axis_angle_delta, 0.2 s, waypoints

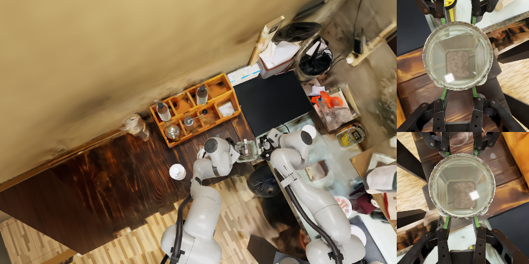R 581 90 91, -17 40 -90, 91 41 1, 45. L 531 211 87, 17 -39 -90, -91 -41 1, 44. Camera 282 342 1552, 20 6 -98, 31 -95 0

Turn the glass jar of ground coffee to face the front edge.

right position: 0.8 0.9 0.0; rotation: -0.03 0.07 1.00 9.6; gripper: 4.4
left position: -0.9 -0.9 0.1; rotation: -0.01 -0.04 1.00 9.9; gripper: 4.4
